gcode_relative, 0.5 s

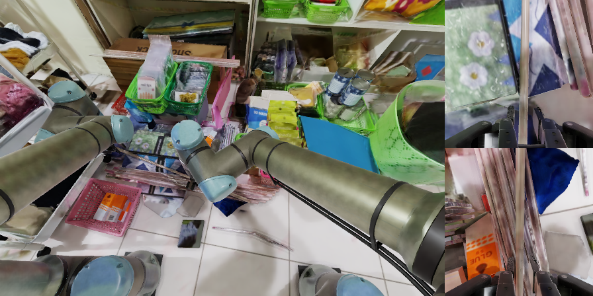R 320 121 99, 2 4 -100, -95 32 0, 20. L 439 480 108, 1 4 -100, -95 31 0, 26. Camera 77 0 750, 51 6 -86, 7 -100 -3

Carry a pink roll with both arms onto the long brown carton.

T1 G91 G1 X0.7 Y0.6 Z-16.8 A0.0 B0.4 C0.4 S20.2
T2 G91 G1 X0.4 Y-0.1 Z-13.2 A0.0 B-0.2 C-0.1 S26.0
